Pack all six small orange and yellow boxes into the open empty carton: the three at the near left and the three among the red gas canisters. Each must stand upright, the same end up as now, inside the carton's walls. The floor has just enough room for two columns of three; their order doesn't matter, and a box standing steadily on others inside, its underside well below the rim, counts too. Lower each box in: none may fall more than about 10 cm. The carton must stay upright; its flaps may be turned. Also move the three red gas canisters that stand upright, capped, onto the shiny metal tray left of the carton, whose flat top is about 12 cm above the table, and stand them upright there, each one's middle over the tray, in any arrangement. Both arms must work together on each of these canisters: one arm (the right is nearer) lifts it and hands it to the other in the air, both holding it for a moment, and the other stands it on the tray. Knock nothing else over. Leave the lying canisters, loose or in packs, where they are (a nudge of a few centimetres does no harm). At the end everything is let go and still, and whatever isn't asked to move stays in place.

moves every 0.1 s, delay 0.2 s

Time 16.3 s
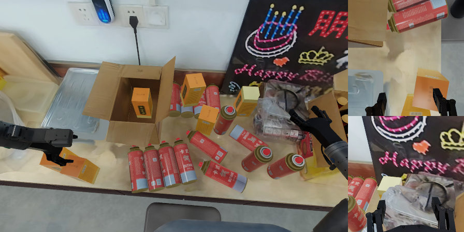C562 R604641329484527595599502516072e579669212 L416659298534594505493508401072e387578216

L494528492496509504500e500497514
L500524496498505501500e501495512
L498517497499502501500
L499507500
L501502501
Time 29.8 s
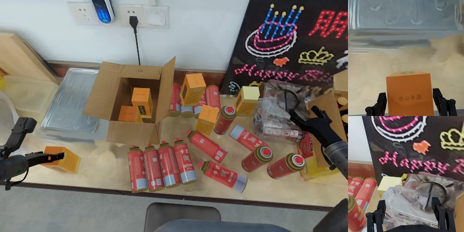C562 R604641329484527595599502516072e579669212 L390678303502589546600500495071e388599196

L500502499499500500460
L500500499500500500460
L500501499500500500460
L500501499500500500460
L500501499500500500460
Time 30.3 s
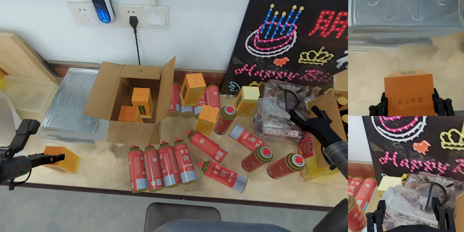C562 R604641329484527595599502516072e579669211 L390680303502589545600500495062e388598197

R493503500500497500500 L500491500
R487506500499494499500 L499482500
R474514500498487498500 L500461504
R464519500498482498500 L500445505
R458526500495479497500 L505433508505504501490e504484493
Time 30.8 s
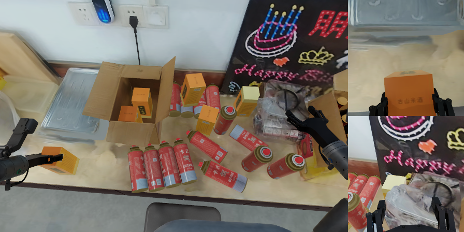C562 R598643329475528593597500526072e582668211 L390674302502590543600500495062e388597196

R454529500494476496500e535491499 L510429507507507502490e505478491
R458530501493476495500e543486505 L521440503510515504490
R464534500491477493500 L531449504516521504490
R469533502491479492500 L537458503517523503490
R472532505491482492500e536479525 L536462503517523504490e506545488
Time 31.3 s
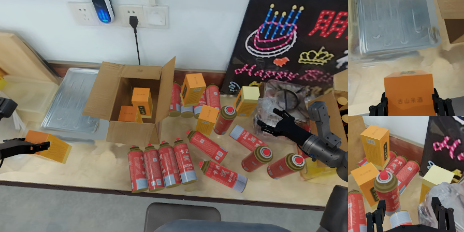C562 R576658330442540571578499563072e596663212 L399643304511583555597505475062e390596191

R476525510494488494500e527483521 L538463505517524504490
R480521513497494496500 L542460509518525502490
R483512511499497499500 L545466511516525504490
R488507508 L546473512514525507490e493508516
R495503505e509494503 L552480516510527509490e486498528
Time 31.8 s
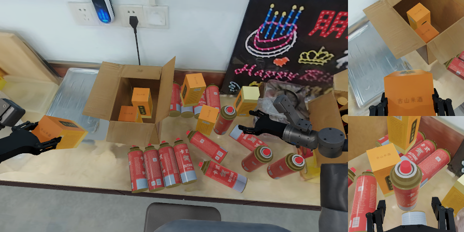C562 R564670335434551555564500577072e607657221 L418626306533567567576524439062e391608190

R498501501e512492500 L554484520508527510490
R502502500 L557493524505526513490
L558499527503525514490
L560503528502525515490
L557505529501523515490
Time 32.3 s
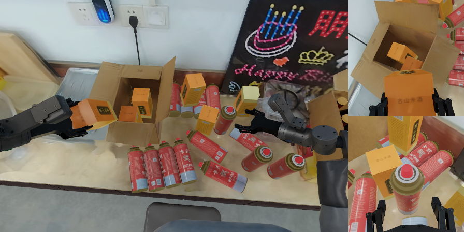C562 R563670336434551555564500577072e609656222 L447621316549568555533544416062e386604210

Re508495499 L548504524501519512490
Re509494499 L539502520501516510490
R501502499 L526501514500511506490
L518500509500507504490
L507499505500502502490
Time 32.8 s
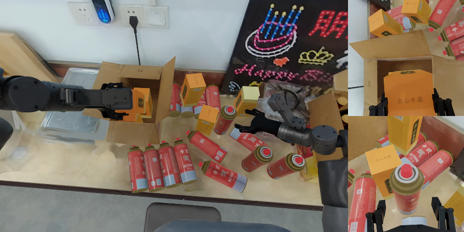C562 R563670336434551555564500577072e611655222 L470624327549577540495548412062e386596240

L503498502
L500497501
L500497501
L500497501
L500497501
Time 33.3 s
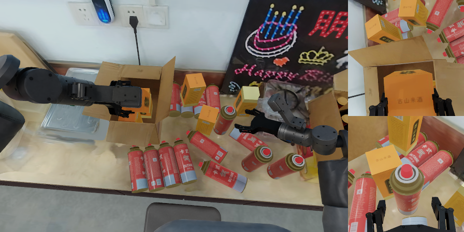C562 R563670336434551555564500577072e611655222 L471624328549578539493548412062e388595244

L500497501
L500498501
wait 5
R495504504 L501507504497500500490
R490508508 L502514507494500500490
R486510512 L504526510489501501490
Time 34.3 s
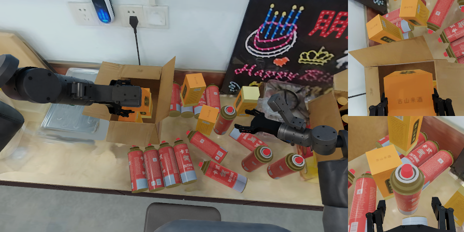C562 R562671336434551555564500577072e610655223 L472624329549578539493547412062e389594247

R484511513 L505532513486501501490
R483512514 L505534514485500501490
R483512514 L504533514486500501490
R487509511 L503534512487500501490
R490506508 L503535511488500501490
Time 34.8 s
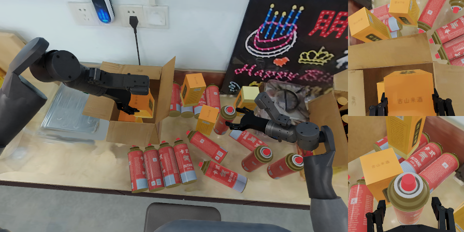C562 R555677342434551555564500577072e606657227 L474637336547586521492528404062e394594258

R495503505500500500460 L503535509489500501490e515497521
R499500502500500500460 L502535508489500501490e515496520
R501499500500500500460 L500533509491500502490
R501499500500500500460 L501534508492500501490
R501499500500500500460 L501537503492500500490
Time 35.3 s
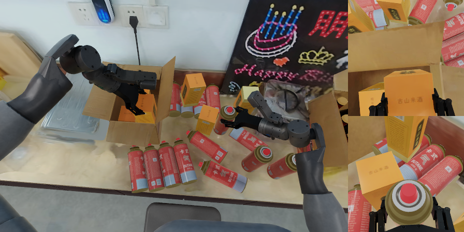C562 R552679344434551555564500577063e604657230 L475654342546589505492510401062e402594269

R500499501 L500537500493500501490
R500499501 L500537498495500501490e507504508
L501537496497501500490e505504505
L498531495
R500500501 L499525496
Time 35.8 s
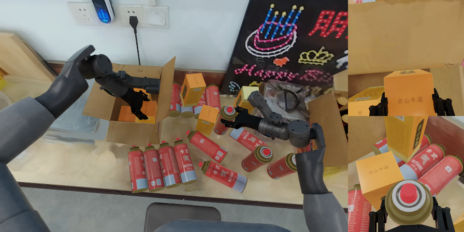C562 R552679344434551555564500577063e604657230 L476671343545589498492502400062e407597274

R500500500 L500519496
R500500500 L500515496
L500508497498500501514
L501504497498500501511
L501502497499500500509
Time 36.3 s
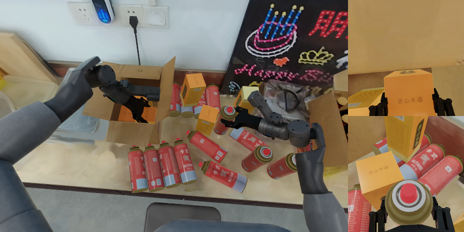C562 R552679344434551555564500577063e604657230 L475678343545589497492501400063e408599275

L500502497e500494500
L500502497e501494500
L498503497
L501502497
L501502497
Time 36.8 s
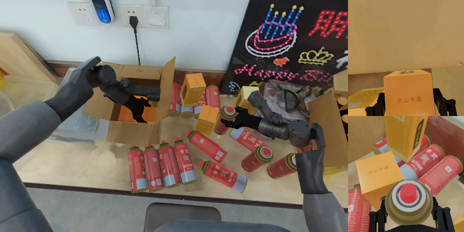C562 R552679344434551555564500577063e604657230 L475678343545589497492501400072e408598275

L500502498
hold
hold
hold
hold
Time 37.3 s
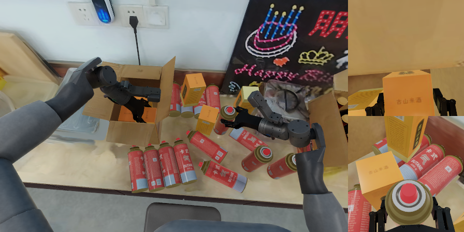C562 R552679344434551555564500577063e604657230 L476679342545589496492500400072e408598275

R503492500 L500493500
R505484499 L500487500
R506464500 L500480501
R506450500 L500476502
R503437499502498500490 L500466504504500499500
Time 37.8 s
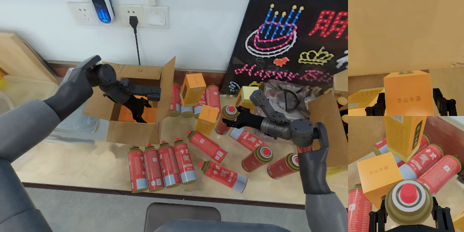C562 R554674343434552554564502577063e606656231 L476675342545589496492500400072e408596275

R499433495502497500490 L500457505506500499500
R493434484503493499490 L501450500506499497500e489480485
R489438473502489499490 L503448496506499494500e486482482
R485445465502487499490 L505447483503498485500
R482450461503485498490e527468507 L509446470500498476500
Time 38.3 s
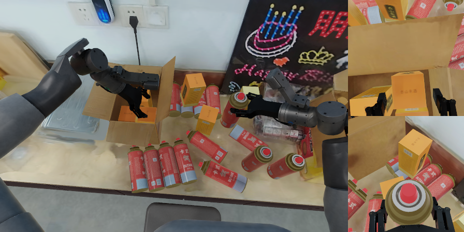C562 R552643336429552548557501582063e614647237 L477654341549587503492508401072e402591268

R474457459502484499490e524468508 L509450464500498473500
R471463461502484498490 L511454462500498473500
R459471461501483499490 L512465457498498474500
R451476465501484500490 L513473453497498474500
R447484469500485501490e490489527 L515486452496499475500
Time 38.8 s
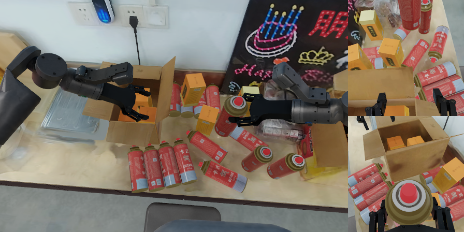C562 R537623316419552528531499595063e620636243 L483628322584554503499507400072e390594250

R447489473500486501490e488489527 L518495452496499477500
R458494480500490500490 L524504467497499485500
R464494482499491501490 L528508482498500491500
R475495488500494500490 L523506492498500495500
R484497492500496500490e500488509 L516506497
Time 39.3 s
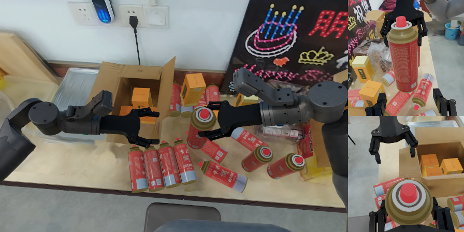C562 R513618304414550509510500599063e615633254 L494624304597522503502502400072e385599234

R493498497e505489503 L507502500
L502501499
R501500502
hold
hold
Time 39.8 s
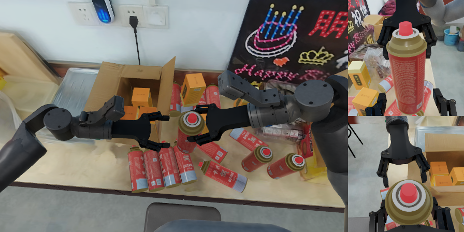C562 R508617302414550506507500600063e614631257 L498625303598521502502500400072e385599236

hold
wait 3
L507502502
L514503502
L521505500
L523505500
